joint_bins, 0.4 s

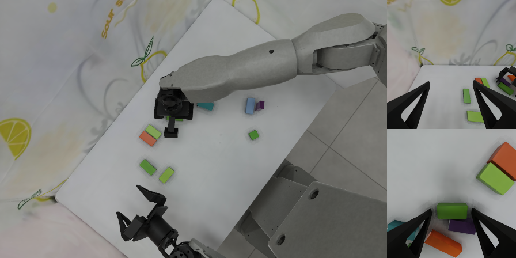R joints -42 -29 71 80 25 -11 74, 522 -28 19, -12 17 -98, 82 57 0, 82. L joints -30 3 3 -127 3 27 0, 447 248 191, 94 2 -35, 1 -100 -1, 89. Camera 406 17 839, 4 -6 -100, -79 -61 0

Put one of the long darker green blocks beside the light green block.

128 129 129 128 130 127 129 45 128 128 128 128 128 128 128 252
